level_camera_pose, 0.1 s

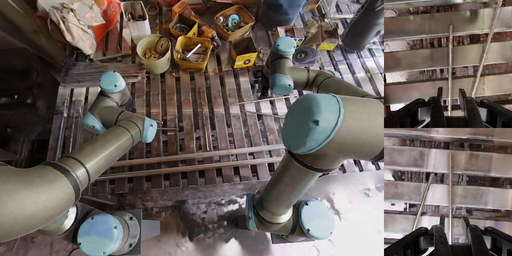R 321 917 560, 0 100 -1, -15 1 99, 31. L -259 912 411, -1 100 0, 3 0 100, 30. Camera 976, 0 92 39, 100 0 0
R580729390500600499485501599031 L435728353499600500503500600030

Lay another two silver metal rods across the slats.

R580733389500600499485501599031 L435732353499600500503500600031
